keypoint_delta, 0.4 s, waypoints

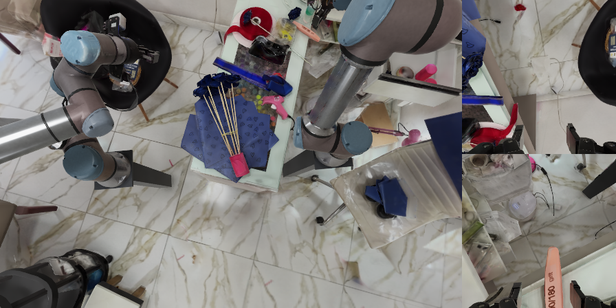R 393 939 782, 0 100 0, -65 0 -76, 58. L -294 749 508, 24 82 52, -91 0 42, 53. Camera 1014, -1 98 18, 100 1 0

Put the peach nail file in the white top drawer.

R480499497495499498505499502 L500500500504500497496500501
